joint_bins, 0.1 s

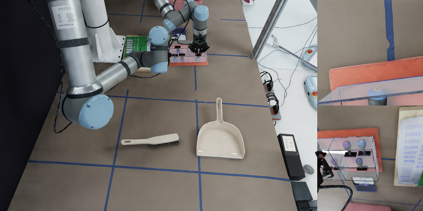R joints 40 -77 104 -23 123 179, 408 -153 225, 11 75 -65, -99 4 -12, 38. L joints -36 -163 -37 -114 -109 28, 620 -46 23, 10 0 -99, -99 5 -10, 9. Camera 417 -1132 1000, -3 57 -82, 100 6 1

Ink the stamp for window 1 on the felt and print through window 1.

128 128 128 128 128 128 109 128 129 126 130 128 128 0
